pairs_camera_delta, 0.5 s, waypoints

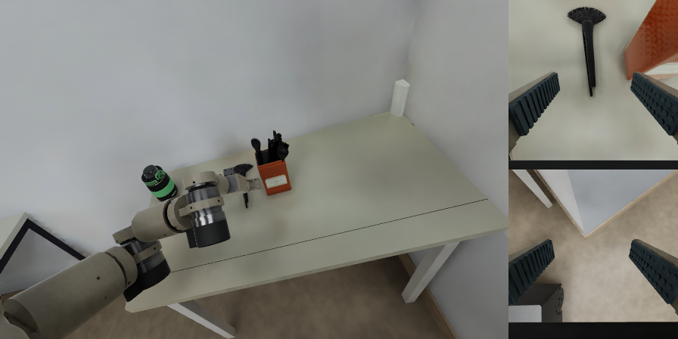R 662 537 433, 44 32 84, 83 20 -51, 76. L -40 62 727, 18 13 98, 96 -23 -14, 74. Base. Head 32 50. Camera 624, -25 -67 -70

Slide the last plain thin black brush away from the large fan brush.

R: position x=+0 y=+0 z=+0 | L: position x=+0 y=+4 z=+5 rotation rx=-3.6 ry=-1.5 rz=-0.8 grip=-2 | head pan=-0.3 tilt=+0.1
